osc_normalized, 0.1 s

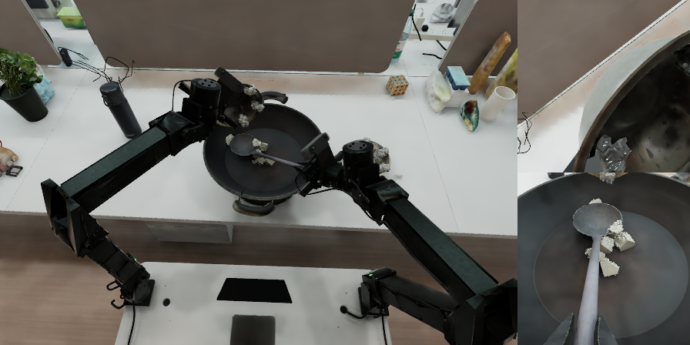R 281 -111 207, 58 68 -46, 75 -66 -4, 15. L 440 119 298, 92 0 -38, -24 -77 -59, 4. Camera -178 -34 855, 56 4 -83, 4 -100 -2

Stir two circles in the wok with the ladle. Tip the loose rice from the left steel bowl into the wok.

[0.019, -0.059, 0.006, -0.015, 0.007, -0.051, 1.00, 0.000, 0.000, 0.000, 0.000, 0.000, 0.000, 1.00]
